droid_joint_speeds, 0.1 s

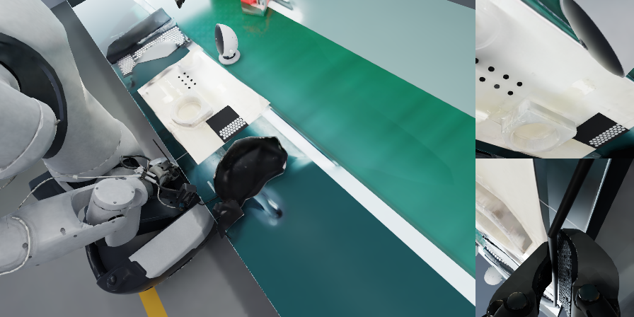R joints -163 -80 99 -138 12 18 22, 110 -184 48, 57 40 -72, -78 -2 -63, 3. L joints -28 -59 39 -72 -85 56 -28, 533 220 209, 10 -7 -99, 67 -73 12, 121. Camera 187 -578 625, 14 43 -89, 78 -60 -16

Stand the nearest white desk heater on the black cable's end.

[0.22, -0.23, -0.17, -0.09, -0.15, 0.32, -0.02, 1.00, -0.03, -0.04, 0.07, 0.01, -0.28, -0.03, 0.17, 0.00]
